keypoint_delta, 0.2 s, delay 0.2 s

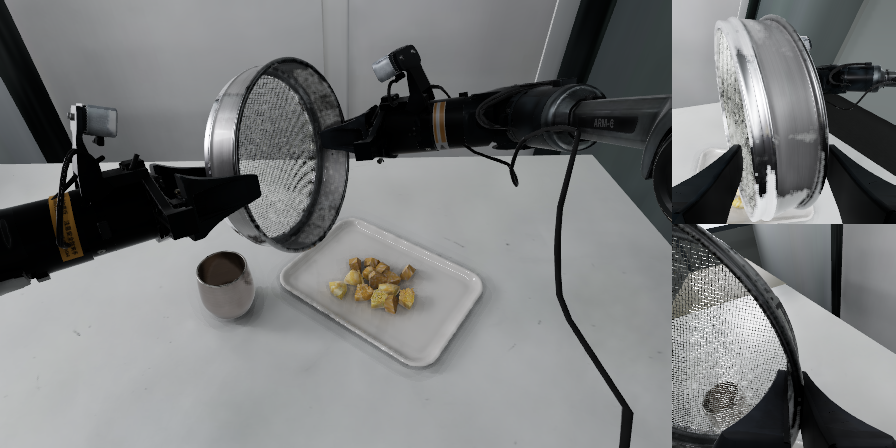R -8 270 494, -90 27 33, 39 20 90, 6. L -105 234 340, 82 11 57, 57 -34 -75, 61. Camera 488, -1 65 76, 100 2 0

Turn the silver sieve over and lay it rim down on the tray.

R498497502501493509497490499 L497491506477518528523487468
